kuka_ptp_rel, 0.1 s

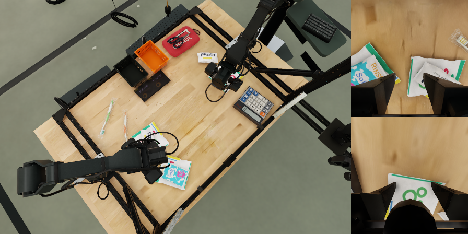R joints 14 88 40 -41 -1 2, -55 -248 17, -1 0 -100, 98 20 -1, 78. L joints -31 76 50 -65 0 -30, -104 290 108, 1 0 -100, 100 -1 1, 44. Camera -198 199 888, 18 -17 -97, -67 -74 0

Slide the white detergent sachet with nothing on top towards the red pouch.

R: PTP_REL {A1 -0.08, A2 0.32, A3 3.32, A4 -3.13, A5 -0.25, A6 0.94}
R: GRIP(74.2)
